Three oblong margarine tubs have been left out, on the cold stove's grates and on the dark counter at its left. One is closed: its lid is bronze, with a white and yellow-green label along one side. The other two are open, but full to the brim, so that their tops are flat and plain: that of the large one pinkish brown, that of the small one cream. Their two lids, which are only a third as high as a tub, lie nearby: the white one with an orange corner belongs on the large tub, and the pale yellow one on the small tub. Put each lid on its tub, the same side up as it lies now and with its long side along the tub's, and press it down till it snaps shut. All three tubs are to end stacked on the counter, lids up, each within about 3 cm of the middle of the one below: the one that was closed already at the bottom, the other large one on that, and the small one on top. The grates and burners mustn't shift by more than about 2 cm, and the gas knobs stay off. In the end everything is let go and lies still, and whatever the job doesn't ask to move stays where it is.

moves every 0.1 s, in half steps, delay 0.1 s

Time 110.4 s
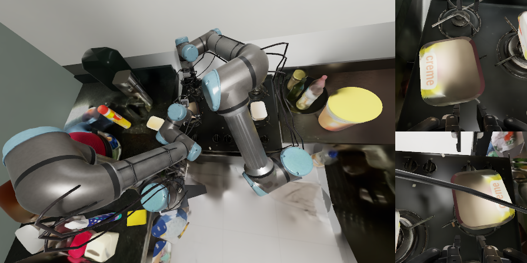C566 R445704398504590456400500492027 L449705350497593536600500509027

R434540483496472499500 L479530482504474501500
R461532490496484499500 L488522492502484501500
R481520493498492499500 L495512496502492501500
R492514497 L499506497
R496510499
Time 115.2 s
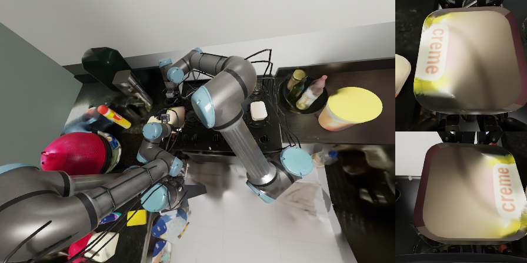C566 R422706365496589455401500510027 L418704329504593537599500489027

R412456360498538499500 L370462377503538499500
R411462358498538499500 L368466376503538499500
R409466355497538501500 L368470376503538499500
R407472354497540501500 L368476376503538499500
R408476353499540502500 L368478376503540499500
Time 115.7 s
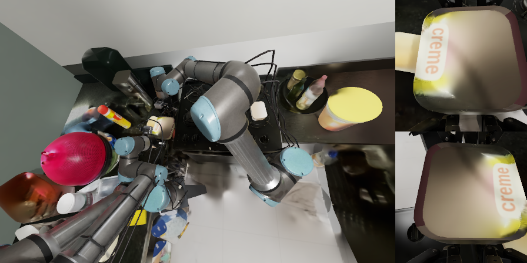C566 R410701347488589457404501528027 L399700313511593535596500472027

R407482350499540502500 L368486376503540499500
R407488350499540502500 L367488378503540499500
R406500352499540502500 L368500381503540499500
R408510353499540502500 L371512384503538499500
R416528366499536502500 L384532397503534499500
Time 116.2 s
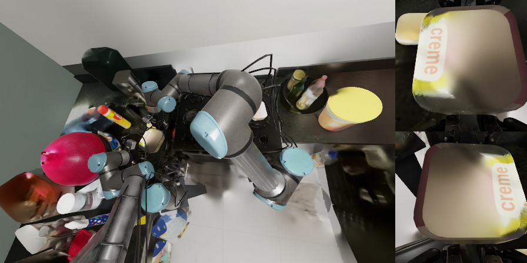C566 R396700325479589460412500547027 L379699294518593532588500452027

R426544380499532502500 L399548409503530499500
R445560410497522501500 L426562433503522499500
R462574433497516501500 L449572452503516499500
R477570458497508501500 L470568472503510499500
R486562474 L484562486503506499500
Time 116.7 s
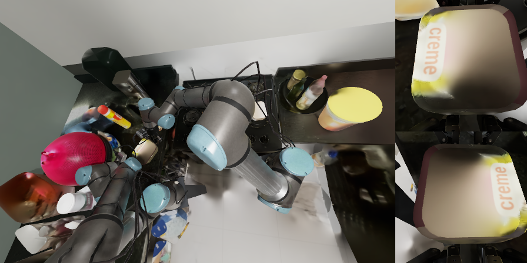C566 R387709311473589464419500559027 L366709283522593530581500441027

R493544483 L494546494
R495528490 L499530497
R496516492 L500516500
R498506493 L502508501
R498502493
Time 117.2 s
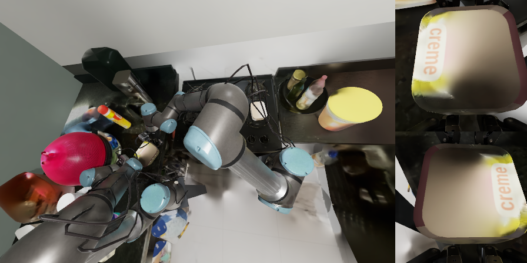C566 R387714310473589464420500559027 L365713282522593530580500440027

R498500493
R498500493
R498500493
R504500501 L496498492
R509498510 L488498485
R520492522 L480492472
R529486538 L469486461
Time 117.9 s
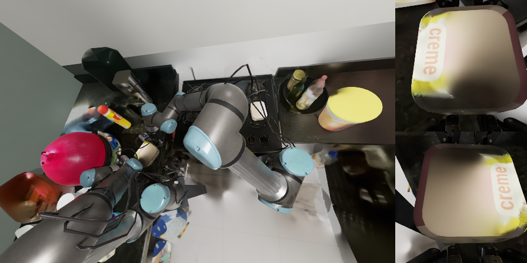C566 R387714311473589463419500559027 L365713281523593530580500440027

R527460533 L473462467
R521434524 L481436476
R527394525500504500500 L500396500500502500500
R537360526500506500500 L519362519500504500500
R569348546500512500500 L550352552500512500500
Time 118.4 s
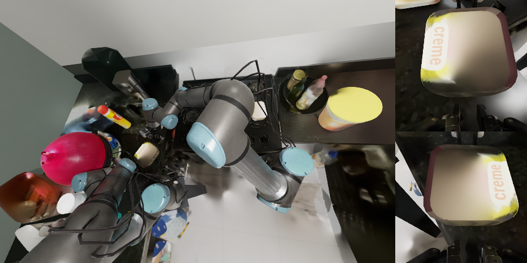C566 R392703316473589463420501560027 L363702278523593530580500439027

R599346563500518500500 L576350578502516501500
R632370581500524500505 L605372605503522499505
R657394594500528500505 L626396623503526499505
R674424602500530500507 L639424639503530499507
R682448608500532500507 L649448647503532499507
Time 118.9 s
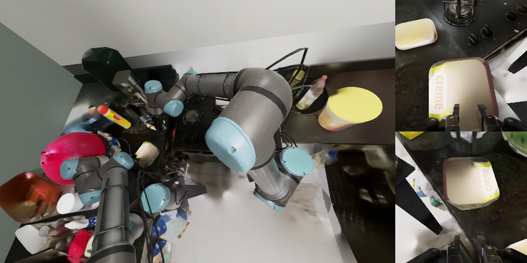C566 R411685328469589467428500569032 L378685294527592528572500431032

R688470610500532500505 L656468653503534499505
R690486610500534500500 L659484656503534497500
R688498610500534500505 L661498657503534497505
R688508610500534500500 L662508660501534496500
R686516609500534500500 L662516658501532496505
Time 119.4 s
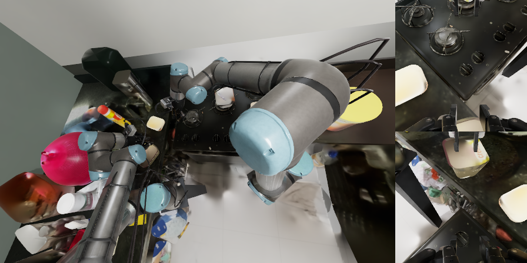C566 R439683345464589473441501581037 L401682318533591524558500419037

R684522608500534500500 L662522658501532496500
R681528607500534500500 L662528658501532496500
R679532606500532500500 L662532658503532497500
R677536606500532500505 L661538657503532497500
R675538605500532500505 L661542655503532497500
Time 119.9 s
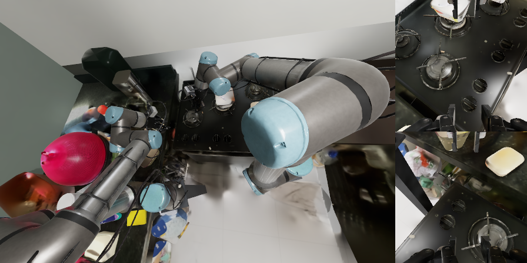C566 R463687360460589479454501589039 L422686339537591519545500411040

R673542604500532500507 L661546655501532498505
R671544604500532500507 L662548653501532498505
R670548601500532500505 L662552653501532498507
R668552600500532500500 L660554653501532496507
R666558600500532500500 L661558651501532496505
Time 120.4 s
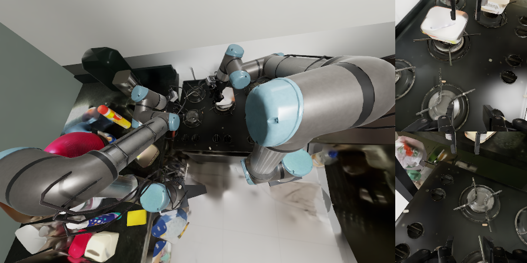C566 R491694378457589487471500596047 L448694364541590512528500404046

R664560599500532500500 L659560650501532496500
R661564598500532500500 L658564648501530496500
R659568597500530500500 L656568647501530496500
R645570588500528500500 L644570632501528498500
R631570579500524500500 L629572620501526498500
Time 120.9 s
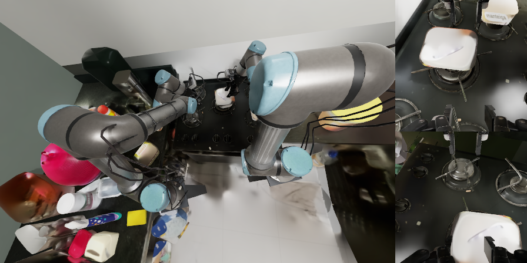C566 R514703392455589494487500599048 L471703386544589506513500401049

R602566564500520500505 L602568594501520498500
R578562549500516500505 L579566571499516497500
R552546533500510500505 L552548546499510497500
R531532520500506500505 L533532527
R517518510 L518518515
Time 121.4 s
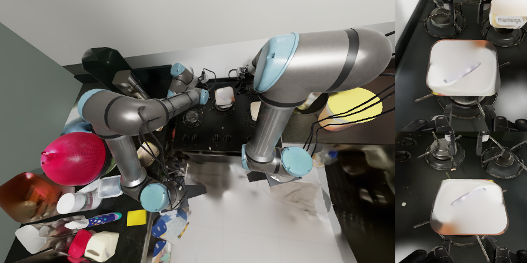C566 R525711399455589497494500600053 L482711396546589502505500400049

R509508505 L510510508
R506504502 L505504504
L502502501
hold
hold
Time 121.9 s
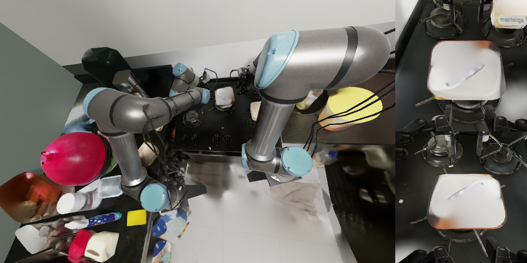C566 R526712400455589497495500600053 L483712397546589502505500400049

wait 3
R496514499 L498514499
R496530499 L498530499
R494548498 L498548499
R491564497 L501564498501498503500
R491574497 L503574499
R491578497 L504578499
